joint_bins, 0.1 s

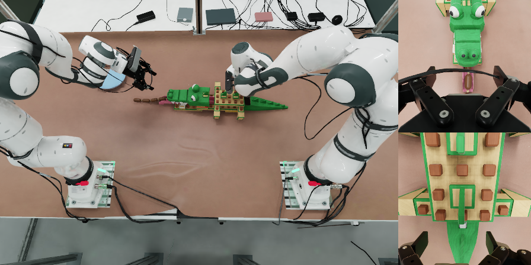R joints 49 11 -11 -133 -13 133 -39, 392 -262 93, -2 -24 -97, 100 -6 -1, 89. L joints 4 4 -23 -139 -68 134 127, 437 220 175, -5 -72 -69, -100 7 0, 88. Camera -268 -27 1087, 42 2 -91, 0 -100 -2

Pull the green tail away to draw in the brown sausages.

127 128 127 126 127 129 127 255 128 128 128 128 128 128 128 255
